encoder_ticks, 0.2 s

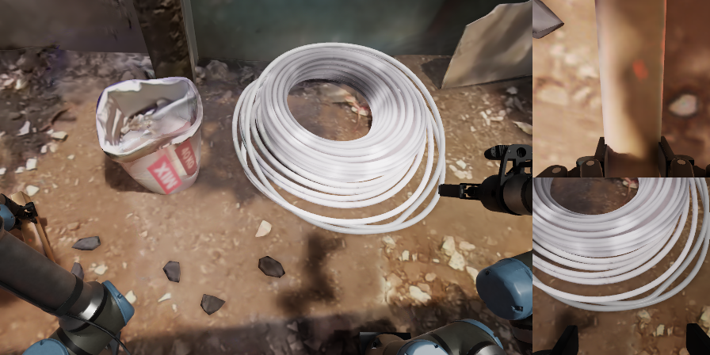R joints -72 -55 -111 -79 83 16, 376 -499 575, 46 -1 -89, -1 -100 1, 88. L joints -37 -119 -119 -33 89 199, 419 767 103, -1 -1 -100, -55 84 0, 42. Camera 56 8 1223, 46 -7 -89, 0 -100 7
1224,1423,789,1149,2989,2230,88,1627,699,698,1677,3060,4318,42

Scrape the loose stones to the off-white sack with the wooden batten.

1224,1423,789,1149,2989,2230,88,1667,771,559,1741,3060,4409,2
